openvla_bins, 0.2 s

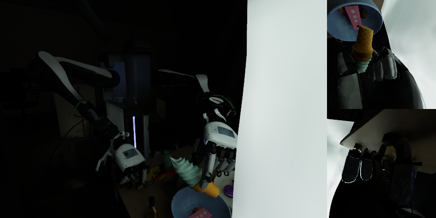R -103 269 554, 53 66 54, -58 -18 79, 33, tips 48 100 62, 51 41 67, 27 74 -2, 39 71 -18, 48 69 -36. L 88 175 384, -74 67 -10, 19 6 -98, 47, tips 32 -115 65, 36 -34 74, 25 -74 9, 40 -72 -4, 57 -69 -15. Camera 411, 0 -97 -25

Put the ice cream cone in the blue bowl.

129 127 127 128 129 128 105 128 128 128 128 128 128 128 128 128 128 128 128 128 128 128 132 138 117 115 137 125 0 128 128 128 128 128 128 128 128 128 128 128 128 128 128 128
